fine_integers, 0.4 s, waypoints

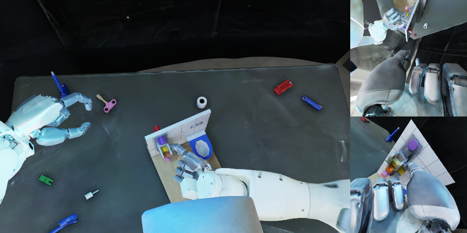R 391 46 142, 64 77 -8, 9 3 100, 27, tips -42 -78 198, -38 -110 196, -20 -77 98, -1 -80 91, 17 -86 81. L 437 244 334, 10 -72 -69, 97 -9 23, 28, tips -46 80 196, -44 115 196, -20 75 101, 1 78 94, 18 84 83. Camera 176 51 1037, 33 -2 -94, -6 -100 0
39070,4562,14242,7388,18988,17804,2665,-4195,-7796,19793,-3807,-10998,19648,-2033,-7703,9804,-64,-8006,9127,1690,-8629,8093,43700,24447,33409,18458,15334,-5469,2822,-4599,7954,19570,-4445,11521,19552,-2031,7533,10069,57,7763,9445,1835,8367,8263

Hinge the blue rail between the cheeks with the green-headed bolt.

38822,4235,14319,7367,18963,17738,3083,-4242,-7696,19831,-3807,-10998,19648,-2025,-7692,9815,-59,-7999,9134,1689,-8631,8092,43695,24444,33427,18456,15331,-5476,3095,-4564,8024,19545,-4440,11510,19548,-2033,7536,10065,50,7772,9434,1835,8367,8263
